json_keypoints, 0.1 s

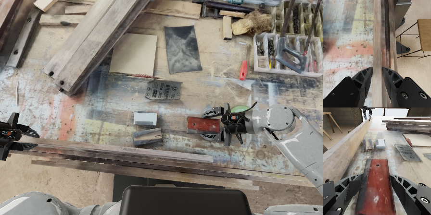R 272 -128 38, 2 81 -59, 100 -3 -1, 63. L 190 470 64, -2 -38 -93, -100 6 0, 21. Camera 101 22 824, 29 1 -96, 4 -100 0
{"right": {"points": [269.2, -224.7, 109.4, 230.9, -126.6, 38.6, 313.4, -129.5, 38.1]}, "left": {"points": [192.6, 515.4, 174.8, 170.0, 471.6, 63.5, 210.6, 469.1, 63.7]}}

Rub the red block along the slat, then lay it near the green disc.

{"right": {"points": [288.5, -232.9, 94.6, 260.3, -135.6, 22.3, 326.3, -138.7, 22.5]}, "left": {"points": [192.6, 515.4, 174.8, 177.6, 471.1, 63.6, 202.9, 469.6, 63.7]}}
